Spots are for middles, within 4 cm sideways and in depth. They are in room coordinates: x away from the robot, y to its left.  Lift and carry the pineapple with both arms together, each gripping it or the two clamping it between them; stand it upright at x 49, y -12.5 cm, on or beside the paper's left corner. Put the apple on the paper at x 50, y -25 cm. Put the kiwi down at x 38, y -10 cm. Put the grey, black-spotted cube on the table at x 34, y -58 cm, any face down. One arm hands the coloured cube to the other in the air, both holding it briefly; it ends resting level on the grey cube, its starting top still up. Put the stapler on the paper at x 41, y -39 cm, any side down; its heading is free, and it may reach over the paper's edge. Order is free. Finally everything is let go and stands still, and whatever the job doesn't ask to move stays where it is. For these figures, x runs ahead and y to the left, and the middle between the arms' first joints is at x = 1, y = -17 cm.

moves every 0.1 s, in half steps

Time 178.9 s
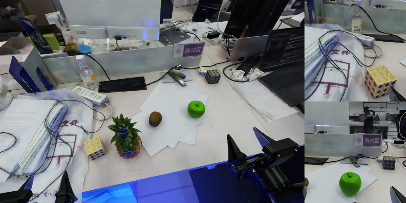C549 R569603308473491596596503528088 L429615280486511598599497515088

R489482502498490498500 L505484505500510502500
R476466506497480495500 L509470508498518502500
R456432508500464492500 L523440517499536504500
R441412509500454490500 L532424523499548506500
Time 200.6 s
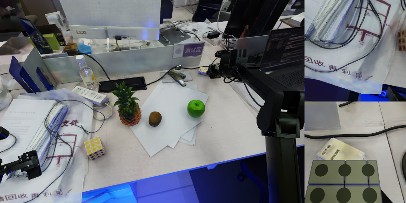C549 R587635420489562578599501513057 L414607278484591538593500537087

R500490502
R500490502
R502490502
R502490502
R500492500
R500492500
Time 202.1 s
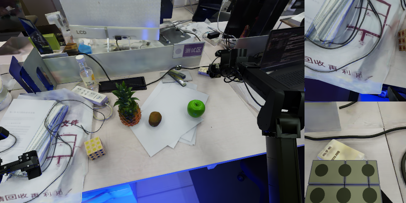C549 R587634420489562578599501513057 L414607278484591538593500537087

hold
hold
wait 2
R502502478
R504502456
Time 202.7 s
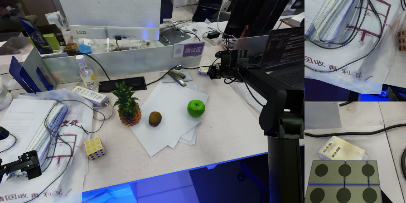C549 R587634417489562577599501513057 L414607278484591538593500537087

R509498422502504500490
R511496402504504499490
R518494387504506499490
R519496381506506499490
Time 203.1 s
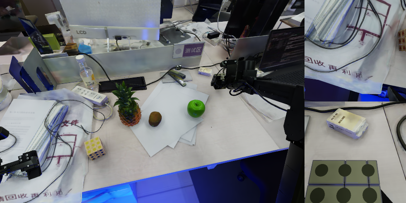C549 R588634396491562578599501511057 L414607278484591538593500537087

R520500376504506501490
R518502375504506501490
R518504375502506500490
R516506377502506500490
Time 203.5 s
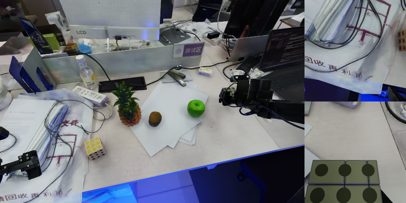C549 R591634370494561579600501507057 L414607278484591538593500537087

R516506375
R517508373502504500490
R513508380500504500490
R512510388
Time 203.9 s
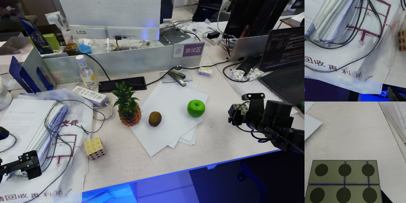C549 R595634346497560580600501503057 L414607278484591538593500537087

R507524410500502500490
R506540426
R502550460
R500548488
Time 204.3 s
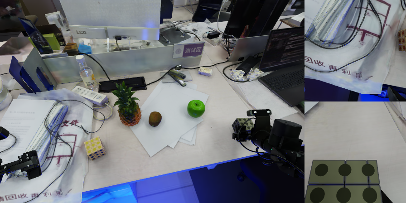C549 R596640334499560580600500501057 L414607278484591538593500537087

R498538502
R498530502
R498516502
R498512498
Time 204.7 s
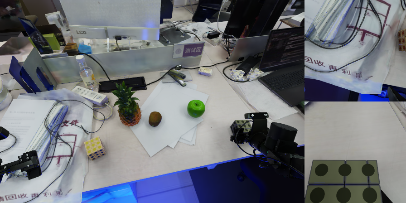C549 R596643335499559581600500502057 L414607278484591538593500537087

R498510498
R496512497
R496512497
R496512497
R497512495
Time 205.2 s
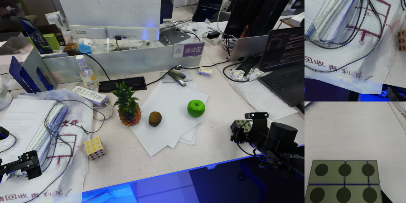C549 R596643335499559581600500502057 L414607278484591538593500537087

R497512495
R498508498
R498508498
R498508498
R498508498
R498508498
R498508498
R498508498
R498508498
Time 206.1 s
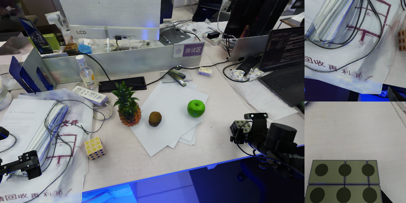C549 R596644334498559580600500502057 L414607278484591538593500537087

R498506500
hold
hold
R500504498
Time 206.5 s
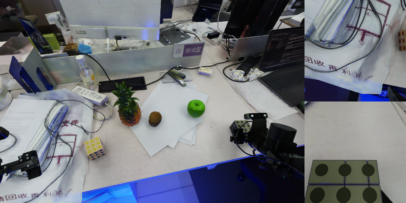C549 R596644335498559581600501502057 L414607278484591538593500537087

R500504498
R500504498
R500504498
R500504498
R500504498
R500504498
R500504498498502502520
R500504498498502502520
R500502498498500500515
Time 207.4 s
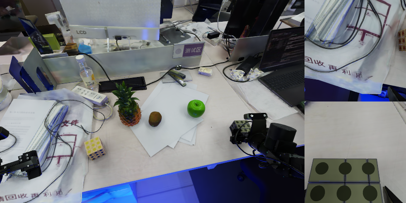C549 R596645335497560580600501502074 L414607278484591538593500537087

hold
hold
hold
hold
R500476488500502500505
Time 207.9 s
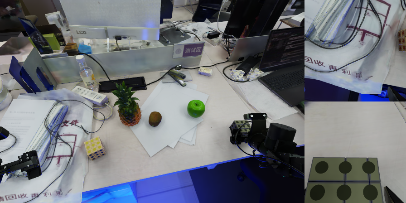C549 R595644334497560580600501503076 L414607278484591538593500537087

R501454476500502500505
R477438469498500500507
R450436466492496500505
R412452479487494502500
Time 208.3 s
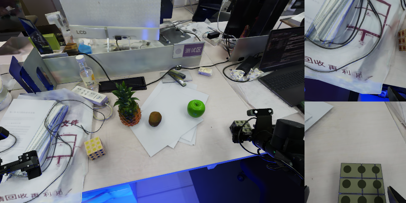C549 R589631330496559580600500505083 L414607278484591538593500537087

R392470491484494501500
R382482498484496499500
R385478502488498500500
R385484504488498500500
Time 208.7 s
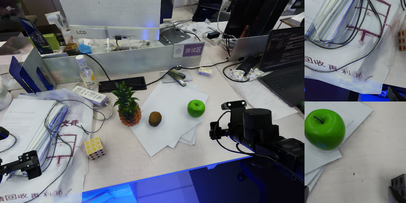C549 R565626330490566575599499513084 L414607278484591538593500537087

R381488505488498498500
R376496507488498498500
R376500507488498498500
R375506506488496498500
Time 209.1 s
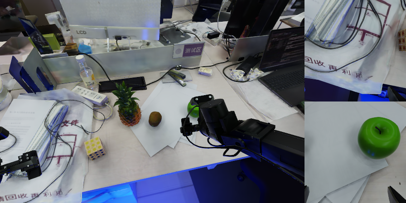C549 R540625332487572568598499519084 L414607278484591538593500537087

R375508506488496498500
R387512507490496498500
R399514505492498498500
R420514505494500497500
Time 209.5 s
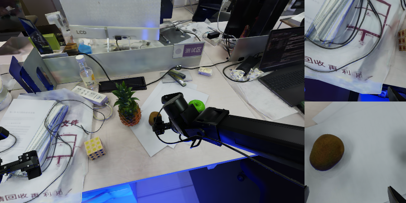C549 R517627333484576563597500525084 L414607278484591538593500537087

R432512503494500497500
R456506504
R471504503496500497500
R489502502
